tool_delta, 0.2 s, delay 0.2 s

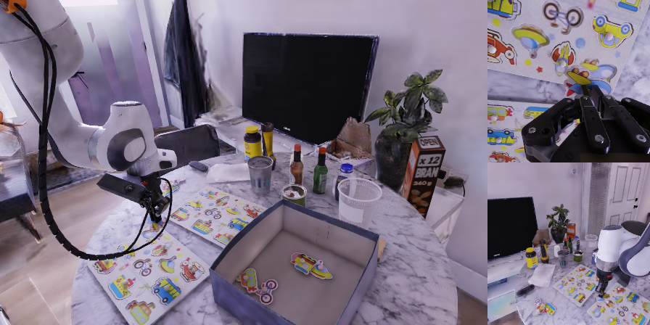R -292 513 632, -3 100 1, -87 -3 49, 12. Camera 599, -3 48 88, 100 6 0

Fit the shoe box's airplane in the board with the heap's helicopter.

R503536548504500478488
